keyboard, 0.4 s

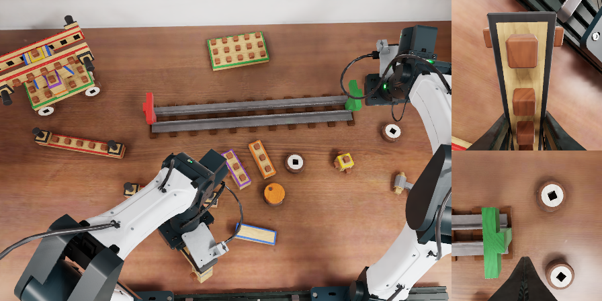R 351 780 438, 4 92 39, 100 -5 2, 0. L -94 819 101, -10 94 -33, -78 -28 -56, 31. Camera 898, -1 94 35, 100 1 0

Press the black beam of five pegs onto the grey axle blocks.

L> f5 s3 i4 l1 x31
